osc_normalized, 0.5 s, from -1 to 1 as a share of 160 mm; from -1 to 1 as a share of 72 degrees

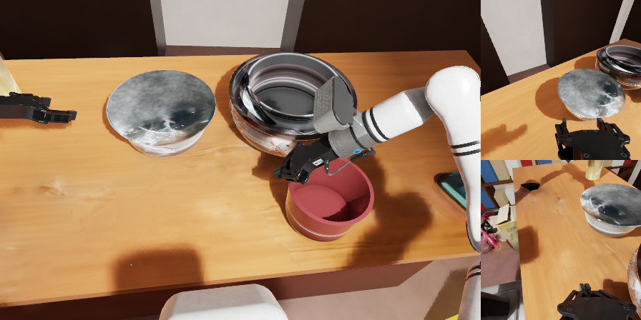R 399 -115 149, 12 59 -80, 98 -22 -1, 4. L 497 312 226, 65 -41 -64, -53 -85 0, 62. Camera 17 18 686, 61 -8 -79, -5 -100 6

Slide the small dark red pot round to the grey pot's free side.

[-0.109, -0.494, 0.115, -0.005, -0.037, 0.240, 0.89, 0.000, 0.000, 0.000, 0.000, 0.000, 0.000, -1.00]
